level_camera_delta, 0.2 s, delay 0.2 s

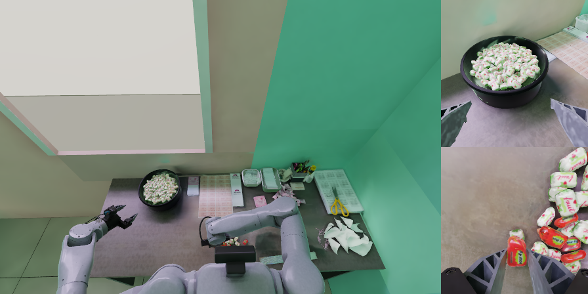R -20 1165 280, 0 100 0, 98 0 21, 18. L -457 1018 405, 40 58 71, 87 2 -49, 83. Camera 1220, 0 77 63, 100 -1 0

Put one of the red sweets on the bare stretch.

R557500505499486501482
